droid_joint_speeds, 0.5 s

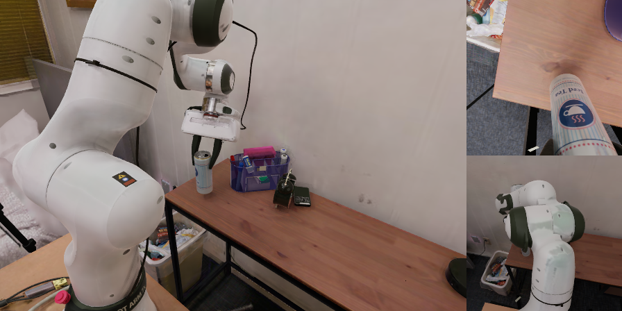R joints 6 30 19 -104 -7 100 58, 444 204 141, -51 -14 -85, 26 -97 1, 54. Camera -136 -374 616, 69 54 -48, 62 -79 0

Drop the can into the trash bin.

[0.09, 0.00, 0.04, 0.02, 0.01, 0.14, 0.19, 0.51]
